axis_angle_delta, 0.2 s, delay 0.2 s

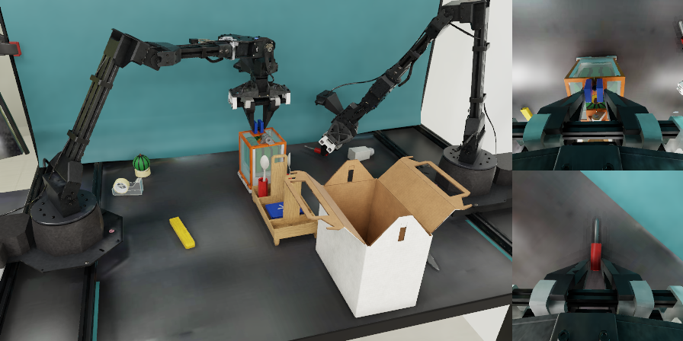R 289 -211 22, 42 37 -83, 67 -74 0, 14. L 233 8 152, 6 2 -100, 5 -100 -2, 26. Camera -811 277 627, 84 -21 -49, -24 -97 0

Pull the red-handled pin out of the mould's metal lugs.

right position: 0.0 0.0 0.0; rotation: -0.65 0.59 0.49 0.1; gripper: 0.0
left position: -1.1 -0.9 0.1; rotation: -0.04 0.00 -1.00 4.4; gripper: 0.0
